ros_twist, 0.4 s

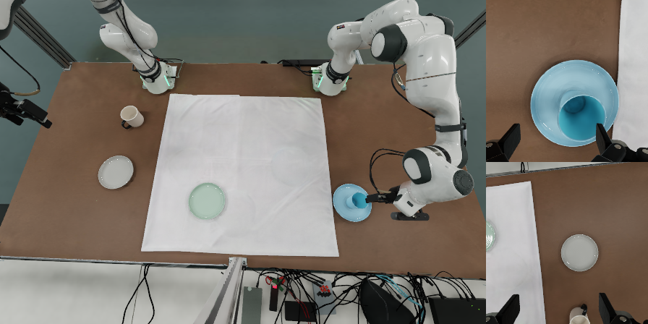R 570 -591 532, 11 -2 -99, -9 -100 1, 89. L 706 610 140, 1 -13 -99, 2 -99 13, 88. Camera 861 54 1068, -33 -3 -94, -3 100 -2

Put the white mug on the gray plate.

right_twist: {linear: {x: 0.000, y: 0.000, z: 0.000}, angular: {x: 0.00, y: 0.00, z: 0.00}}
right_gripper: {position: 0.089}
left_twist: {linear: {x: -0.001, y: 0.000, z: 0.000}, angular: {x: 0.00, y: 0.00, z: 0.00}}
left_gripper: {position: 0.089}
